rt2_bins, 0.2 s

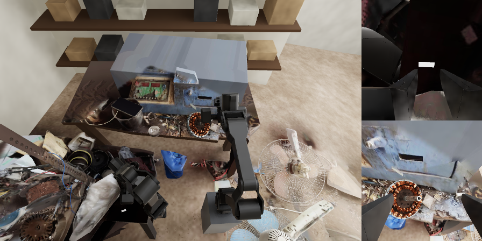R 348 -151 279, 77 0 -64, 0 -100 -1, 86. L 126 324 -42, -1 25 -97, -100 -5 -1, 28. Camera -174 36 981, 57 -1 -82, -6 -100 -3

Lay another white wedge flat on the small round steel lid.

0 128 128 128 128 128 128 0 128 128 128 128 128 127 171
